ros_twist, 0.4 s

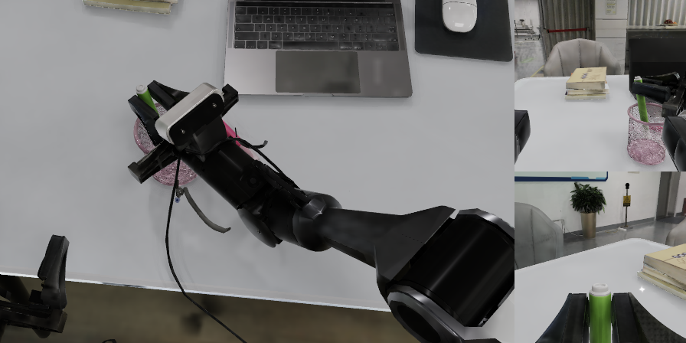R 389 166 149, 64 76 -2, 76 -64 -1, 13. L 180 271 197, 100 -9 2, -9 -99 -6, 89. Camera 8 4 733, 45 3 -89, 7 -100 0

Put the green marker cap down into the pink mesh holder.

right_twist: {linear: {x: -0.006, y: -0.011, z: -0.042}, angular: {x: 0.00, y: 0.00, z: 0.00}}
right_gripper: {position: 0.006}
left_twist: {linear: {x: 0.000, y: 0.000, z: 0.000}, angular: {x: 0.00, y: 0.00, z: 0.00}}
left_gripper: {position: 0.089}
